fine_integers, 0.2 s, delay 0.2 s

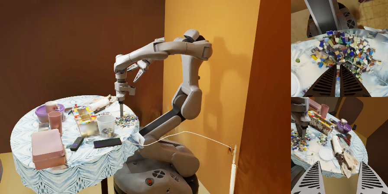R 378 -269 228, 79 0 -62, 33 -85 42, 119. L 525 10 42, 2 0 -100, 30 95 0, 9. Camera 951 1692 802, -32 -88 -34, -94 34 0
37839,-26912,22800,25262,7234,12308,11890,52518,1027,4159,4725,30849,23,928

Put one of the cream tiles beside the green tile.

37840,-26912,22801,25261,7234,12308,11890,47792,-9458,2566,4097,31138,76,572
